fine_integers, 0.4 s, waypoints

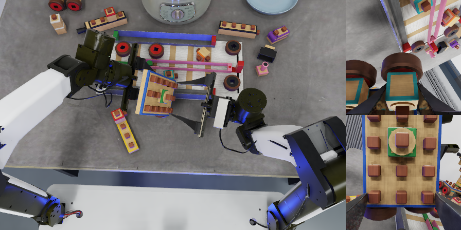R 283 -25 154, 19 98 -1, 90 -17 40, 77. L 327 33 155, 14 -76 -63, 90 -16 40, 31. Camera -2 -28 795, 35 2 -94, 3 -100 -1
28305,-2513,15357,-11591,-14461,-16276,7719,32694,3319,15544,18843,13072,-4518,3116

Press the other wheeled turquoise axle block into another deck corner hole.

28285,-2508,15342,-11615,-14448,-16291,3642,32822,3229,15538,18785,13167,-4477,0
